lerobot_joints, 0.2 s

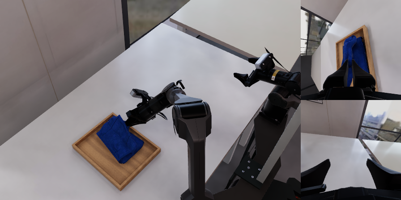R joints -2 2 0 -5 21 -1, 176 -314 162, 95 -10 -29, -7 -99 12, 99. L joints -43 120 -77 55 65 -54, 397 158 80, 49 57 -66, -11 -71 -70, 10. Camera -105 644 1018, 42 -51 -75, -78 -63 0
{"right_j1.pos": -1.6, "right_j2.pos": 1.5, "right_j3.pos": 0.2, "right_j4.pos": -5.1, "right_j5.pos": 20.6, "right_j6.pos": -0.7, "right_grip.pos": 100, "left_j1.pos": -42.6, "left_j2.pos": 120.1, "left_j3.pos": -77.0, "left_j4.pos": 54.9, "left_j5.pos": 65.4, "left_j6.pos": -54.3, "left_grip.pos": 10}

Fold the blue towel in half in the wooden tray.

{"right_j1.pos": -1.6, "right_j2.pos": 1.5, "right_j3.pos": 0.2, "right_j4.pos": -5.1, "right_j5.pos": 20.6, "right_j6.pos": -0.7, "right_grip.pos": 100, "left_j1.pos": -42.4, "left_j2.pos": 121.2, "left_j3.pos": -76.7, "left_j4.pos": 54.4, "left_j5.pos": 64.5, "left_j6.pos": -54.6, "left_grip.pos": 8}
